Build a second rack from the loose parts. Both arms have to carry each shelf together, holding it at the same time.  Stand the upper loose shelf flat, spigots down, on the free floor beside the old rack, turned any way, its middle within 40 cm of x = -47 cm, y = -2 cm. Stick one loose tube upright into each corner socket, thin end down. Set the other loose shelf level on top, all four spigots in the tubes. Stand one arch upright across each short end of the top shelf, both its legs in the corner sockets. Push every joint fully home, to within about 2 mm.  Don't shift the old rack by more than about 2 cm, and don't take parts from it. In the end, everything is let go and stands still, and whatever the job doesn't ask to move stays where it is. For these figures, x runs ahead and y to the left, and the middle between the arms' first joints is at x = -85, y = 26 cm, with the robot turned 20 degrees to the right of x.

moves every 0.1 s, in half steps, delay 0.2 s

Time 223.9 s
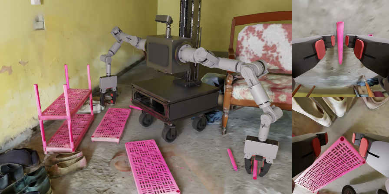C520 R405736849493600501576504565106e441578889 L679756599510596526410498543048e648590601

L497504501
L501504498500500500484
L500504500500500500479
L499504502500500500494
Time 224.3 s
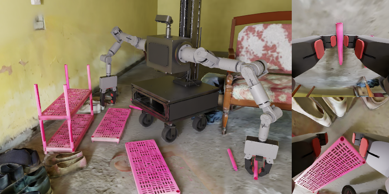C520 R405736849493600501576504565106e441578889 L680757597511596525410499543022e648590601

L499484502
L500462500
L503426499
L501398498
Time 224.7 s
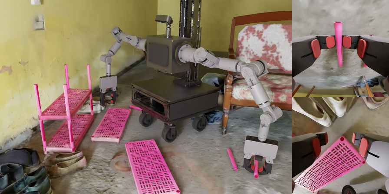C520 R405736849493600501576504565106e441578889 L680755598511596525410499543003e649588601

L505432497
L508480501
hold
hold
